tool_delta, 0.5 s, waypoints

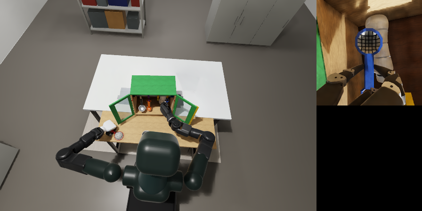R 85 1109 637, 15 29 94, -97 -13 20, 17, tips 21 74 203, 16 113 201, 3 69 135, -20 76 137, -43 84 138. L -337 1269 453, 15 98 -9, 53 0 85, 16, tips 7 92 184, 9 131 179, 20 97 133, 42 104 129, 65 111 125. Camera 1277, 2 87 49, 100 -2 0

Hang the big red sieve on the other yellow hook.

R504503506499499501483t500500500i500500500l500500500 L499500493501500500484l500500500
